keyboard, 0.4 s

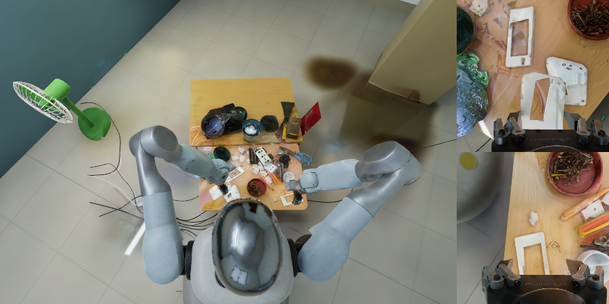R 326 1274 305, -6 100 4, -11 -4 99, 81. L -47 1276 340, 0 100 0, 59 0 -81, 66. Camera 1358, 0 92 40, 100 0 0

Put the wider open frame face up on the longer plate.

R> d16 f5 s1 k1 q4 l1 x1 L> d7 f2 w2 x13
